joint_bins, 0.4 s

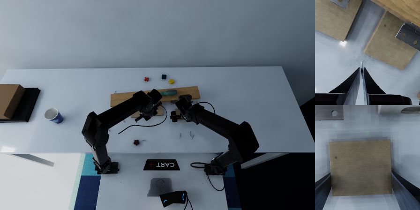R joints 35 89 54 -34 12 26, 292 -133 15, 41 5 -91, 14 -99 1, 80. L joints -44 102 80 -57 -1 -77, 274 59 47, 14 -8 -99, 56 -82 15, 4. Camera -145 6 933, 49 1 -87, 1 -100 -1

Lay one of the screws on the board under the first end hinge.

135 146 147 125 132 138 113 154 118 116 133 139 180 4
